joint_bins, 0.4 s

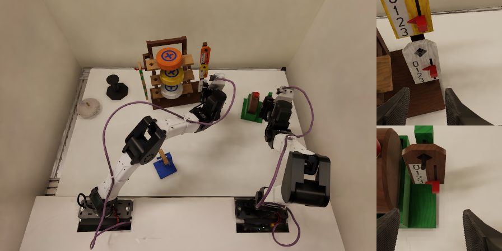R joints -8 80 36 24 6 2, 401 -380 144, 90 -24 -36, -26 -97 0, 51. L joints -52 139 108 19 -52 -3, 495 -106 163, 99 2 -12, 0 -99 -11, 30. Camera -166 -8 964, 50 -1 -86, 0 -100 1

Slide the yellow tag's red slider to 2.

129 118 123 126 130 129 154 129 127 126 129 128 129 93
